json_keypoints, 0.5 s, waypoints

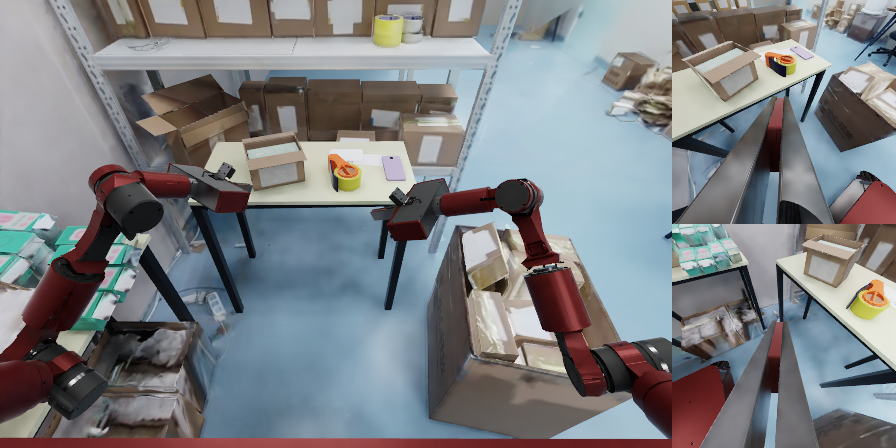R 641 -97 206, 42 73 -54, 87 -50 0, 0. L 680 212 250, 67 -47 -57, -57 -82 -1, 0. Base. Head 0 45. Camera 93 -1 717, 71 0 -70, 0 -100 0
{"right": {"points": [591.0, -184.4, 271.1, 632.8, -92.0, 206.1, 650.1, -102.0, 206.0]}, "left": {"points": [599.7, 267.5, 318.9, 674.7, 203.5, 249.9, 686.2, 219.8, 250.0]}, "base": [0.0, 0.0, 0.000], "head": [0.000, 0.779]}

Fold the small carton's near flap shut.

{"right": {"points": [591.1, -184.3, 271.2, 632.9, -92.0, 206.1, 650.2, -102.1, 206.0]}, "left": {"points": [599.8, 267.5, 319.4, 674.9, 203.6, 250.4, 686.4, 220.0, 250.6]}, "base": [21.9, 10.4, 0.000], "head": [0.000, 0.777]}
